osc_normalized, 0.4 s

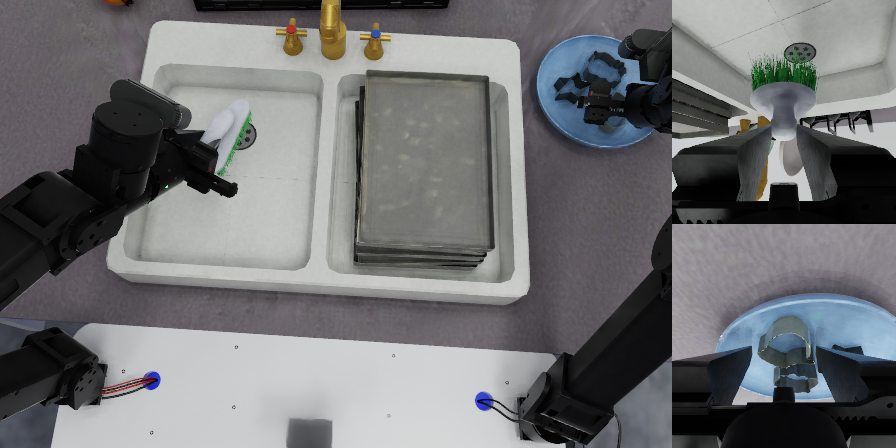R 459 -440 33, 46 -5 -89, 7 100 -2, 66. L 303 153 150, 68 -31 -66, 41 91 0, 23. Camera -14 -32 816, 31 2 -95, 7 -100 1

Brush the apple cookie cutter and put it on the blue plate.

[-0.125, -0.043, 0.342, 0.000, 0.000, 0.000, -0.50, 0.000, -0.002, -0.315, 0.000, 0.000, 0.000, 1.00]
